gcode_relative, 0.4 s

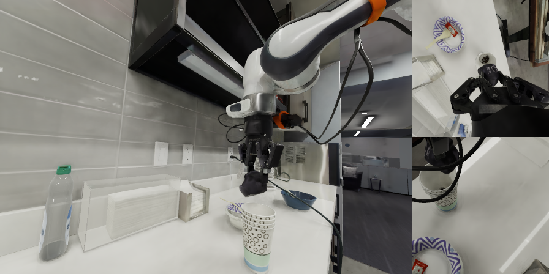R 523 88 230, 0 0 -100, -97 24 0, 44. Camera 316 453 299, 76 -65 8, -65 -75 6

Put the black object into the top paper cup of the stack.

G91 G1 X-7.0 Y-15.2 Z-20.9 A0.0 B0.0 C0.0 S5.2
